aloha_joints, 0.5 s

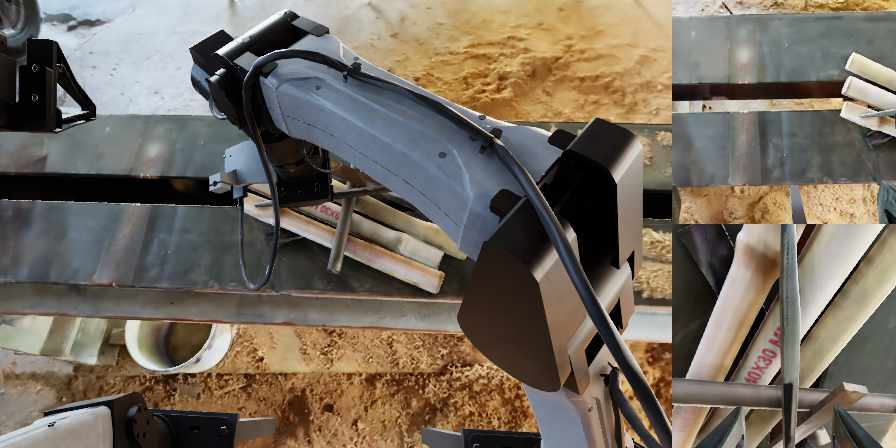R joints 48 127 118 -76 14 -49, 328 61 107, 22 -10 -97, 97 14 21, 45. L joints 13 77 98 -83 5 11, 277 297 304, 48 1 -88, 0 -100 -1, 98. Camera 49 3 554, 44 5 -90, 5 -100 -3
[0.218, 1.345, 1.712, -1.450, 0.094, 0.200, 1.00, 0.841, 2.225, 2.060, -1.332, 0.239, -0.861, 0.45]

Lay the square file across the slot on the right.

[0.218, 1.345, 1.712, -1.450, 0.094, 0.200, 1.00, 0.839, 2.228, 2.060, -1.351, 0.243, -0.860, 0.45]
